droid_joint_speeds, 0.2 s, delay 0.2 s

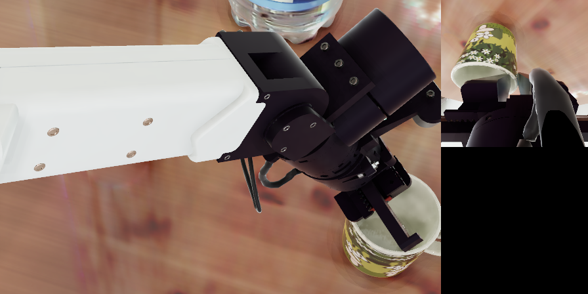R joints -44 120 93 -29 3 3, 371 -368 86, 32 -41 -85, 75 66 -3, 9. Camera 67 -312 618, 49 15 -86, 29 -96 0

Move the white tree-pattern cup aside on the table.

[0.02, 0.01, 0.01, 0.00, -0.02, -0.02, 1.00]
